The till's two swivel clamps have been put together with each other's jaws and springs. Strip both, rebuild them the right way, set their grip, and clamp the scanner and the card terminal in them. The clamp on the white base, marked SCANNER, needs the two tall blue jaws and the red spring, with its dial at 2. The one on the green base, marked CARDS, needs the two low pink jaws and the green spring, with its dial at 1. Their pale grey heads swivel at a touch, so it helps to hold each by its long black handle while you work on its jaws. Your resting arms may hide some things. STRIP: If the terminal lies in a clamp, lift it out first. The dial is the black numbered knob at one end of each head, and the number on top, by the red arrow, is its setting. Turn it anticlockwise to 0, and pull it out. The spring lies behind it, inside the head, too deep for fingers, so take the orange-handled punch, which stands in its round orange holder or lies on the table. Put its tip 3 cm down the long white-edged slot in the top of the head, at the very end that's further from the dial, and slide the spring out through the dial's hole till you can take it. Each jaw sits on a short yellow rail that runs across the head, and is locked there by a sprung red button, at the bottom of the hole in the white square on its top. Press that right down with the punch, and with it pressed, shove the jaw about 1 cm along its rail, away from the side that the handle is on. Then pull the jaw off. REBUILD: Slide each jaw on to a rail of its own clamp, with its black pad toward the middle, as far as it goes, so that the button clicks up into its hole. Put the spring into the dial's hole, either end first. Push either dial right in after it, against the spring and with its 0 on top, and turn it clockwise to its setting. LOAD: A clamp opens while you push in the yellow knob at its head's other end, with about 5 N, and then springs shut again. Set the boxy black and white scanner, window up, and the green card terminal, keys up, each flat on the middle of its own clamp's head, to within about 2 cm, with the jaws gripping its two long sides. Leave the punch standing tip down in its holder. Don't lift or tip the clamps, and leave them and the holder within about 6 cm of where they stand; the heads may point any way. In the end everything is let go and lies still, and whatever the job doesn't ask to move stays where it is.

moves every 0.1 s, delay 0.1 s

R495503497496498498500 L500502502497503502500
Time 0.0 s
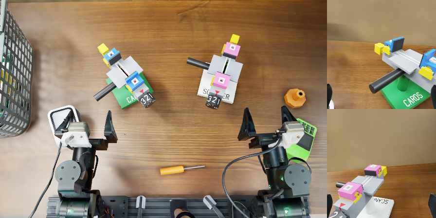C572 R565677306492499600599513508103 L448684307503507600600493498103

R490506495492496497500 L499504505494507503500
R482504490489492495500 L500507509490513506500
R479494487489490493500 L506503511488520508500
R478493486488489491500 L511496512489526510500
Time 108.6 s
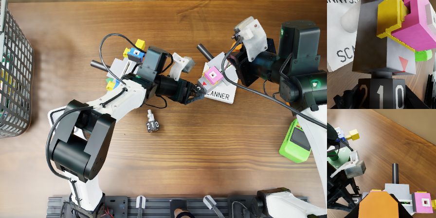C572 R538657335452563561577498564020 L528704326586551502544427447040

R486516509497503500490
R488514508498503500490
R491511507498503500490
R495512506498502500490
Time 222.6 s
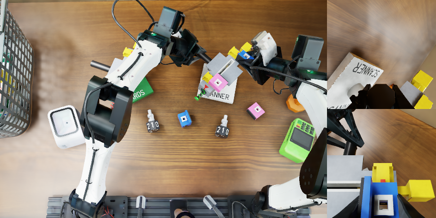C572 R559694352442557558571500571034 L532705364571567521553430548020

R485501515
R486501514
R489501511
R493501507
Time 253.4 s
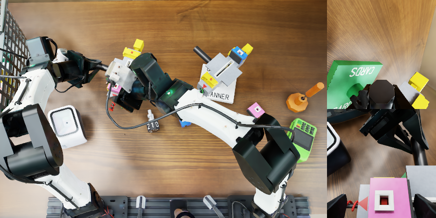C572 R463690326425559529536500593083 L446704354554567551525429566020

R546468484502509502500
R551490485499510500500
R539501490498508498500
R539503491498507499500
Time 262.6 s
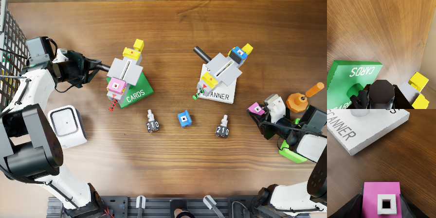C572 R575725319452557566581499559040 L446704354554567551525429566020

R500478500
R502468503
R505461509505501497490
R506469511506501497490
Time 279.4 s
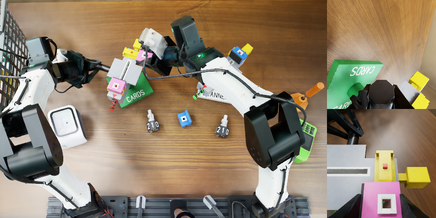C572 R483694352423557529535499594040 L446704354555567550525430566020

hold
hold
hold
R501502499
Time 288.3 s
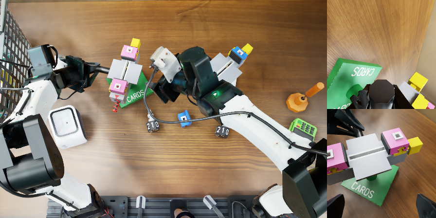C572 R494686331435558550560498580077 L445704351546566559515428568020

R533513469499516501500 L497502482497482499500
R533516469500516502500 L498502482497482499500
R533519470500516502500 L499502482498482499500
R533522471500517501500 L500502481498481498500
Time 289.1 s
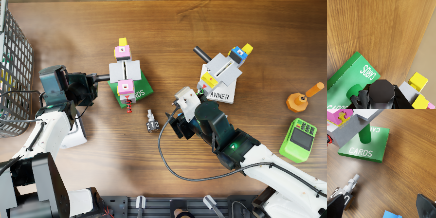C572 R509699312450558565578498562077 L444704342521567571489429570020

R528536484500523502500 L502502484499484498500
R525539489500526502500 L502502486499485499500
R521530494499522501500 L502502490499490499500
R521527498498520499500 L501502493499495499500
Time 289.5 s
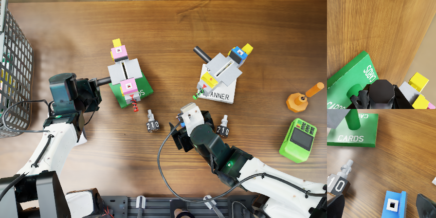C572 R512710307462558572588499548077 L444704338510567573479430568020

R516518503501518501500 L500502496
R513514502501514501500 L500502497500499499537
R513509500501510501500 L500502497500499499537
R511502500501507501500 L499502496500498499520
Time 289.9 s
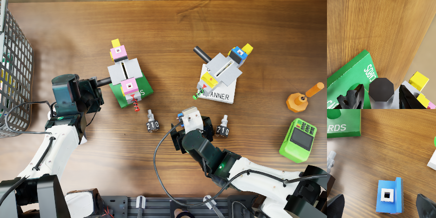C572 R514714308471558576593499537077 L445704338510567574479429567056

R510502499501505501500 L498504496
R509503498500503500500 L498504497
R509503497 L498503499
R508503497 L498502499
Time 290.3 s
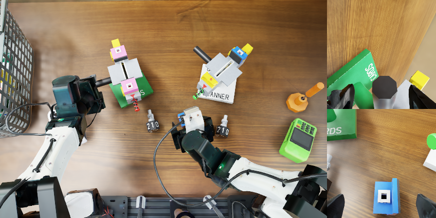C572 R515715308472558577594499535077 L445704337510567574478429567056

R505501498 L498501499
R502498499 L497494493
R500496500 L496486487
R500497500 L498473483500502500506
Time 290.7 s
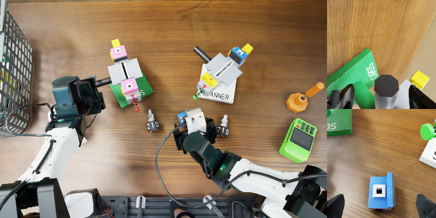C572 R516715307474558577594499533077 L445703335510567573477430568056

L499464484501506500506
L499467493502506501500
L506457508505511501500
L514454513505515501500
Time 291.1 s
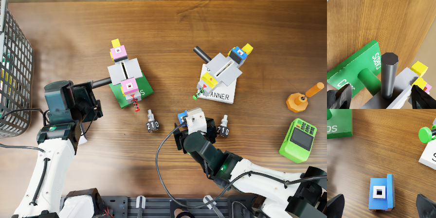C572 R516714307473557577594499533077 L446696329513570570479433571062

L518451515505517501500
L524453518505518501500
L530458519505518501500
L536464520503519501500
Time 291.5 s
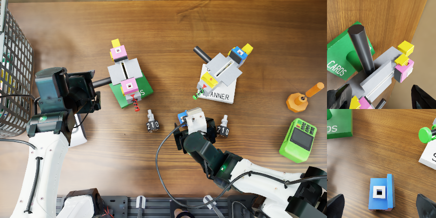C572 R516714307473557577594499533077 L451683333523568569490431571062

L539470519502518501500
L540473521502517500500
L541475520502516500500
L527482515502512500500
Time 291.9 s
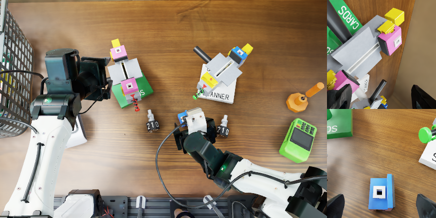C572 R516714307473557577594499533077 L464676338534568565502431572062

L529485515502511500500
L533487517501512500500
L542486520501515500500
L529489515501511500500
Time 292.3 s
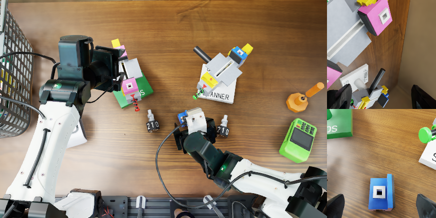C572 R516714307473557577594499533077 L475672343542568560511430571062

L530491515502511500500
L534493516501512500500
L543494520501514501500
L531496514501511500500
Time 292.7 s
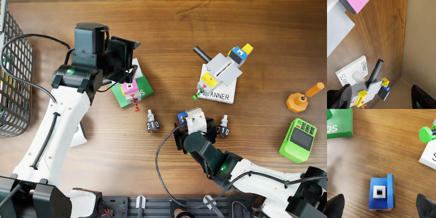C572 R516715307473557577594499533077 L484671347547568556517430570062

L531499514501511500500
L534500517502512500500
L543502520502515500500
L532502514501512500500
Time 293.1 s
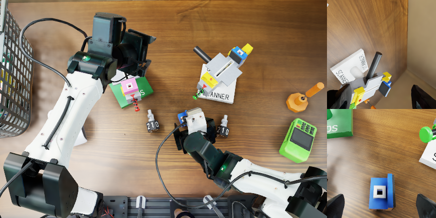C572 R516715307473558577594499533077 L495673351552568551524431568062

L531504514502512500500
L534505516502513499500
L541511519502515499500
L531509513501512500500
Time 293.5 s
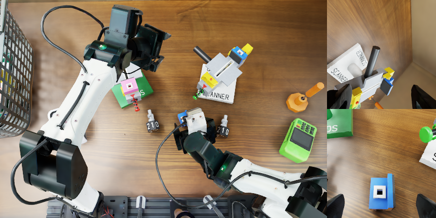C572 R516715307473558577594499533077 L504676355557569545531431565062

L529511513502513499500
L531512515503515499500
L537520516502517499500
L529517510502514499500
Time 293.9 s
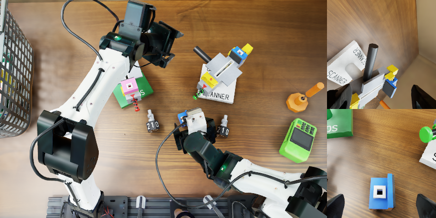C572 R516715307473558577594499534077 L512682359562569538538431562062

L524518507502514499500
L520514508503514499500
L520516510503514499500
L519518507502513499500
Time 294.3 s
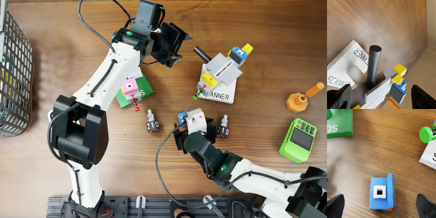C572 R516715307473558577594499534077 L518688361565569532545431557062

L517516504502512499500
L513509502502509498500
L511506502502508498500
L510506503501508498500
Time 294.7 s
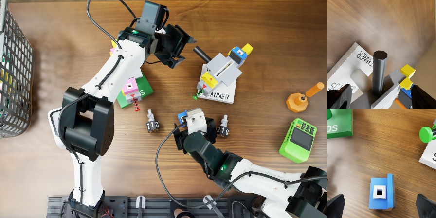C572 R516715307473558577594499534077 L520693361567569527549431554062

L510508504501508499500
L509510503501508499500
L508511502501507499500
L508510503501507499500
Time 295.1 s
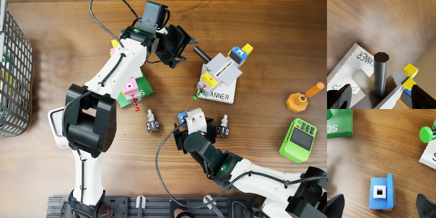C572 R516715307473558577594499534077 L521696361569569524551431551062

L507507503501506499500
L507504503501505499500
L506502502501504498500
L506501502501504498500
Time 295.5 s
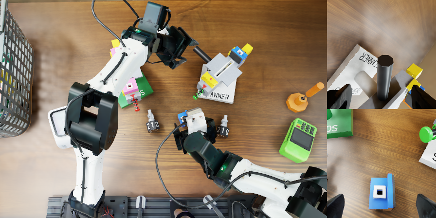C572 R516715307473558577594499534077 L522697361569569523552431550062

L505501502500503499500
L505502502501503499500
L504502502
L503502501
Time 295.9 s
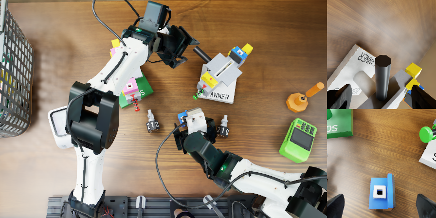C572 R516715307473558577594499534077 L523697362570568522553430549062

L502500501
hold
hold
hold
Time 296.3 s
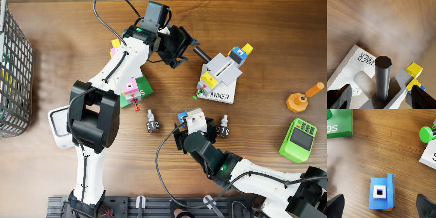C572 R516715307473558577594499534077 L523697362570568521553430548062

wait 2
R500507503 L507505501
R499513506500501500500 L514511503500501499500
R498520507 L518515504
R501523507 L516517503
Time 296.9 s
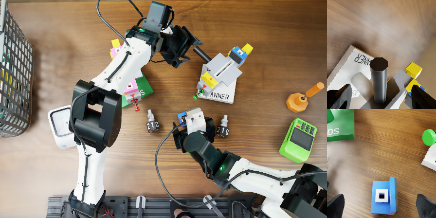C572 R515716309472556578594500533077 L527699363571567521554429546062

R502517505 L509512503
R501514505 L507507505
R499512505 L506506506
R499513505 L506506505
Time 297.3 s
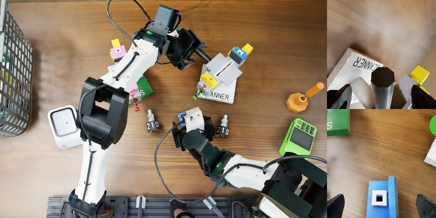C572 R515720310473557578594499533077 L530702363572567520553429546062

R499510504 L504507503
R498508505 L501505503
R497508506 L499503504
R496509507 L499502505
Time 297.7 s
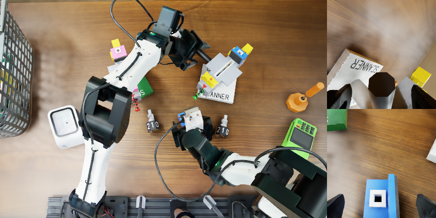C572 R515723311473558577594499533077 L532704363572567519553429546062

R496507507 L498502504
R496503506 L498502503
R495500506 L498503502
R495499506 L498502501
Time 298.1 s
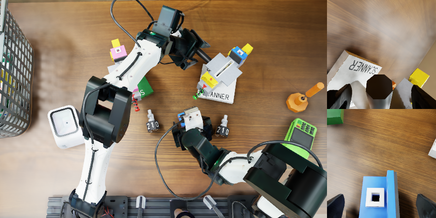C572 R516725311474558577594498533077 L532704364572567520553429547062

R495499506 L499502501
R495499506
R495498505
R496497504
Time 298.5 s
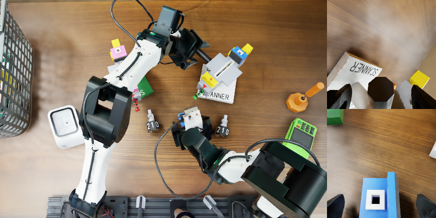C572 R515725312474558577594499533077 L532704364571567521553430547062

R498498502
hold
hold
hold
R500500500501500500460 L500500500500500500460
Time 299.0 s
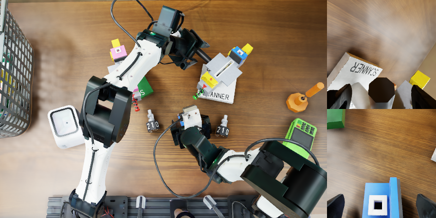C572 R514725313474558577594499533077 L532704364571567521553430547062

R500500500501500500460 L500500500500500500460
R501501499500500500463 L500500500500500500473
R501501499500500500481 L500500500500500500492
R501501499500500500486 L500500500500500500494
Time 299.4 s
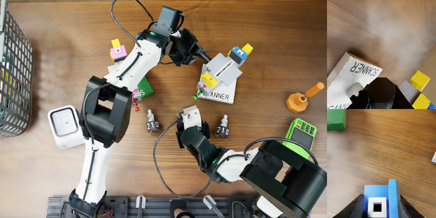C572 R514725313473557578594499533034 L532704364571567521553430547020

R501501499500500500486 L500500500500500500494
R501501499500500500486 L500500500500500500495
R501493499 L500500500500500500504
R502487499
R501481499
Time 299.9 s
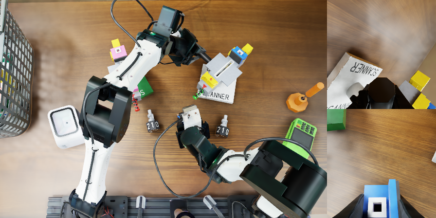C572 R515724312474559577594498533034 L532704364571567521553430547020

R498481501
R496480503502500503490
R496482503
R495480504502500503490
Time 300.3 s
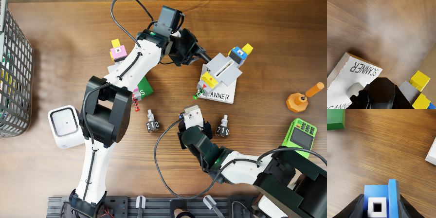C572 R516722312475559576594497533034 L532704364571567521553430547020

R494479505502500503490
R494479504502500503490
R495479504502500503490
R495481504502500503490
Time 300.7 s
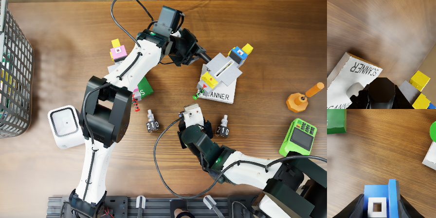C572 R516719312475560576594497533034 L532704364571567521553430547020

R495484504503500503490
R495487504502500503490
R495489503502500503490
R495489503502500503490
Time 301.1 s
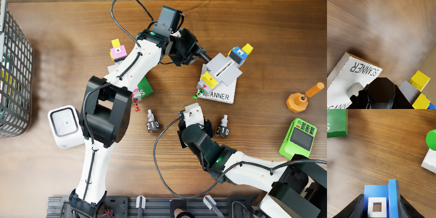C572 R516718312475559576594497533034 L532704364571567521553430547020

R496489503502500503490
R496490503502500502490
R497494502
R499498501
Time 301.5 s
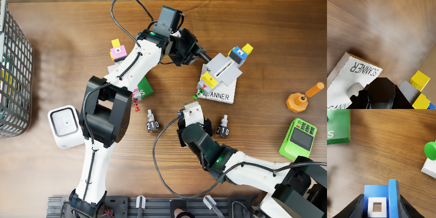C572 R514715313473557578594499533034 L532704364571567521553430547020

hold
hold
R510496492500497500490
R519491485500493500490
R536482482500489500490
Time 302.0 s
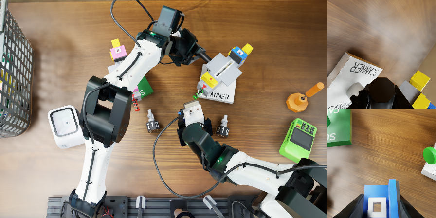C572 R516711312471555578594500535034 L532704364571567521553430547020

R549480481498485497490
R550474487499483497490
R542468493500479499490
R533468501500476499490
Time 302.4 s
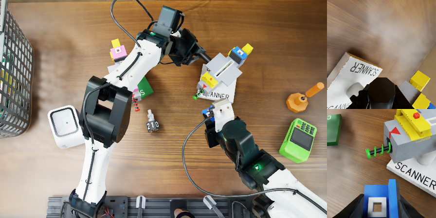C572 R538701309469558576592499538034 L532704364571567521553430547020

R524459510501473500490
R510454522503469501490
R500459529504467502490
R487482524504472502490
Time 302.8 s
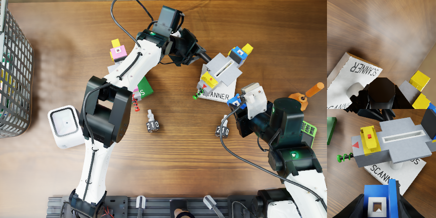C572 R551688317458560568585499553034 L532704364571567521553430547020

R480500516503479502490
R482504506503486502490
R485507506501491502490
R486508507501494502490
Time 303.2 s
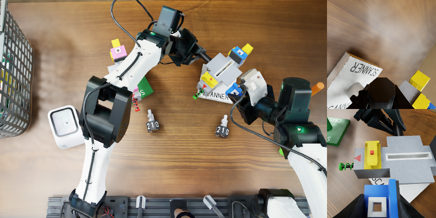C572 R548688322449558563577498564034 L532704364571567521553430547020

R487510505499495502490
R488512503498497502490
R490513502498497502490
R491514502497498502490
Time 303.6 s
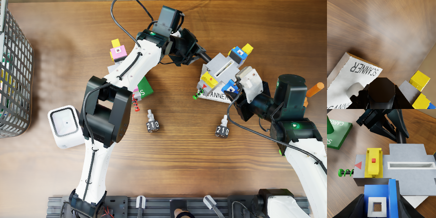C572 R545689325447556563574495567034 L532704364571567521553430547020

R491517501496499502490
R490516502496499502490
R491517501495500501490
R494517499494500501490
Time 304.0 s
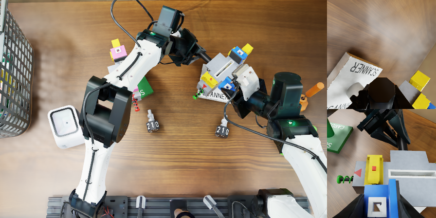C572 R543690326446556563574496567034 L532704364571567521553430547020

R496514498495500501490
R497512498496500501490
R497511498497500501490
R497511498497500501490
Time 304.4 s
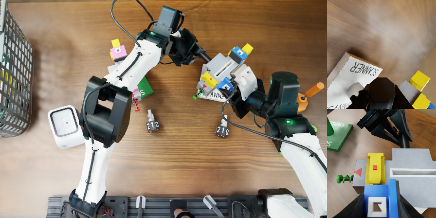C572 R543690327446556563574496567034 L532704364571567521553430547020

R498511497497500501490
R499510496497500501490
R499507497
R499503498
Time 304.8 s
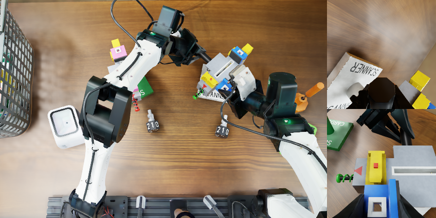C572 R542693326446557561574499567034 L532704364571567521553430547020

hold
hold
hold
hold
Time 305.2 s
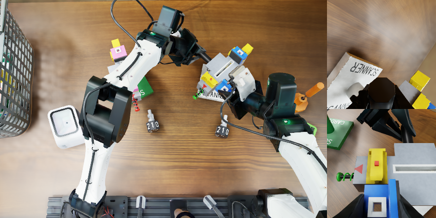C572 R542693326446557561574499567034 L532704364571567521553430547020

hold
R497498501
R495497502500499502490
R496497503
R498498502
R498497502
R498496502
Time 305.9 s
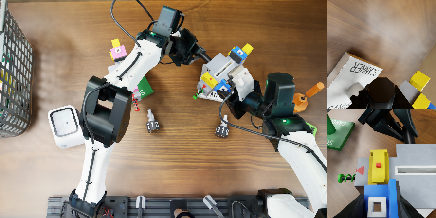C572 R541693326445557561574500567034 L532704364571567521553430547020

R498497501
R499497501
R499497502
R500497502
R500497502
R500496502
R500496502
R500496502
R500496502
R500496502
R501496502
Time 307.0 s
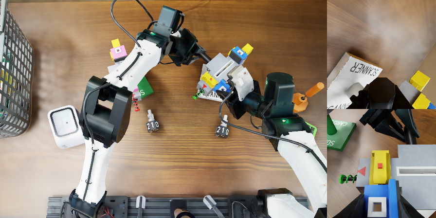C572 R541693326444557560574501568034 L532704364571567521553430547020

R501497501
R501499501
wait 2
R499500502
R498501503
R497501505
